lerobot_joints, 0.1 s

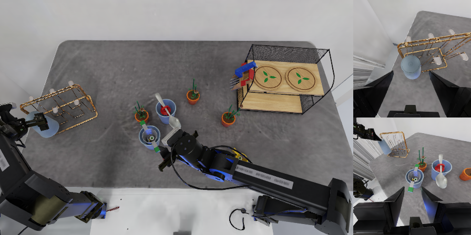R joints 64 78 56 -14 9 18, 208 50 187, 46 64 -61, 71 -68 -18, 39. L joints 50 83 66 -36 20 26, 292 555 167, 60 21 -77, 30 -95 -3, 90. Camera -7 2 887, 41 1 -91, 1 -100 -1
{"right_j1.pos": 64.1, "right_j2.pos": 78.3, "right_j3.pos": 56.4, "right_j4.pos": -14.3, "right_j5.pos": 9.1, "right_j6.pos": 17.7, "right_grip.pos": 41, "left_j1.pos": 49.8, "left_j2.pos": 83.2, "left_j3.pos": 65.9, "left_j4.pos": -35.8, "left_j5.pos": 20.2, "left_j6.pos": 26.4, "left_grip.pos": 95}

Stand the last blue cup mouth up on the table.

{"right_j1.pos": 61.9, "right_j2.pos": 73.3, "right_j3.pos": 47.4, "right_j4.pos": 1.4, "right_j5.pos": 5.2, "right_j6.pos": 12.6, "right_grip.pos": 43, "left_j1.pos": 49.7, "left_j2.pos": 83.5, "left_j3.pos": 66.0, "left_j4.pos": -35.5, "left_j5.pos": 19.9, "left_j6.pos": 26.3, "left_grip.pos": 96}
